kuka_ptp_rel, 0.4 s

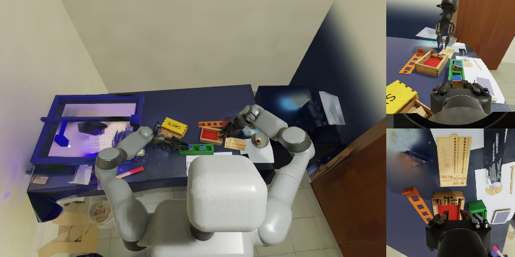R joints 28 56 -100 56 -116 6 49, 598 -151 79, 6 50 -86, -98 18 4, 34. L joints -5 -56 77 -50 -65 -18 58, 523 58 64, -3 -88 -47, -99 -4 13, 27. Camera -87 24 1347, 50 0 -86, -1 -100 -1

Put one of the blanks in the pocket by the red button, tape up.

R: GRIP(32.8)
L: PTP_REL {A1 3.26, A2 0.80, A3 -1.43, A4 1.18, A5 0.01, A6 -8.69, A7 -1.07}
L: GRIP(0.0)
